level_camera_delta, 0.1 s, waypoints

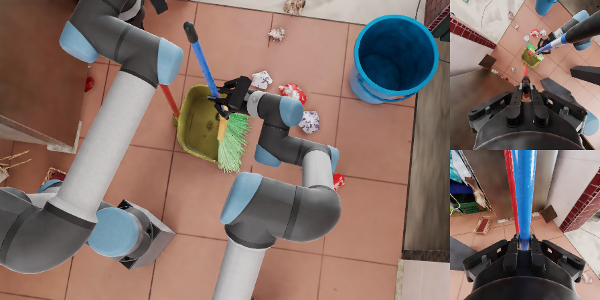R -29 1640 451, -74 59 33, 41 0 91, 20. L -203 1235 485, 3 100 -2, 49 -3 -87, 14. Camera 987, 0 99 17, 100 0 0

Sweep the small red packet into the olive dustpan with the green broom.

R487500503500500502480 L501500501500500500486
